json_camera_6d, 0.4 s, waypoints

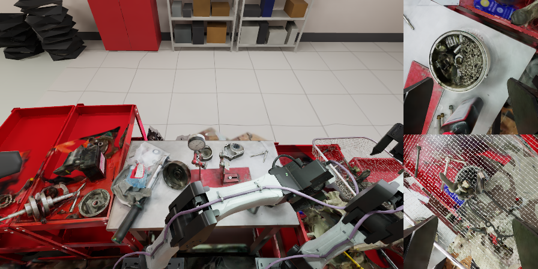R 605 85 650, 28 21 94, 69 63 -35, 86. L 311 187 707, 51 12 85, 43 82 -37, 87. Camera 829, 0 -65 -76
{"right": {"position": [0.605, 0.085, 0.650], "rotation": [0.663, -0.748, -0.031, 0.694, 0.630, -0.349], "gripper": 0.086}, "left": {"position": [0.311, 0.187, 0.707], "rotation": [0.745, -0.556, -0.369, 0.429, 0.822, -0.374], "gripper": 0.087}}

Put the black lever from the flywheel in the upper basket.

{"right": {"position": [0.604, 0.079, 0.644], "rotation": [0.650, -0.758, -0.053, 0.703, 0.625, -0.339], "gripper": 0.087}, "left": {"position": [0.309, 0.186, 0.702], "rotation": [0.746, -0.555, -0.368, 0.427, 0.823, -0.374], "gripper": 0.087}}
